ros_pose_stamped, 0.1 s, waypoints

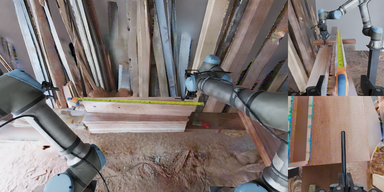R 587 -230 210, -6 27 -96, 100 0 -7, 6. L 465 575 351, -2 -99 -15, -100 2 0, 58. Camera -86 39 994, 65 3 -76, 4 -100 0
right_pose: {position: {x: 0.5869, y: -0.2305, z: 0.2098}, orientation: {x: -0.705, y: -0.696, z: -0.072, w: 0.118}}
right_gripper: {position: 0.0065}
left_pose: {position: {x: 0.4646, y: 0.5751, z: 0.3514}, orientation: {x: 0.532, y: -0.542, z: 0.455, w: 0.465}}
left_gripper: {position: 0.0582}

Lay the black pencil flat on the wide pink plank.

right_pose: {position: {x: 0.5852, y: -0.1311, z: 0.1949}, orientation: {x: -0.708, y: -0.693, z: -0.073, w: 0.116}}
right_gripper: {position: 0.0000}
left_pose: {position: {x: 0.4648, y: 0.5747, z: 0.3508}, orientation: {x: 0.534, y: -0.543, z: 0.453, w: 0.465}}
left_gripper: {position: 0.0577}
